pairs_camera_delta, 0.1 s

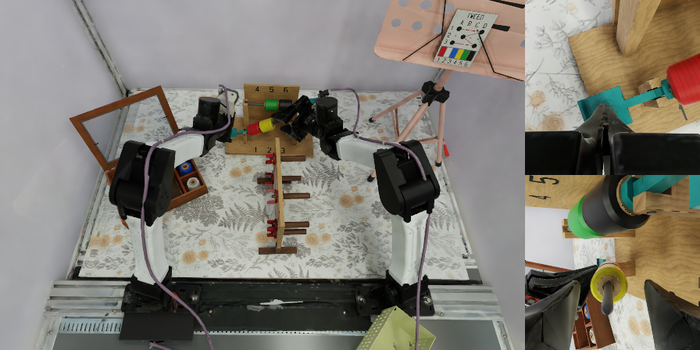R 57 -171 992, -59 -45 67, 47 48 74, 60. L -110 -150 1033, 31 -37 88, 93 33 -18, 0. Camera 896, 1 -50 -87

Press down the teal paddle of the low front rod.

R: position x=-1 y=-1 z=-1 rotation rx=+0.5 ry=-0.3 rz=+0.0 grip=+1 | L: position x=-1 y=+10 z=+6 rotation rx=-2.0 ry=+0.0 rz=+0.1
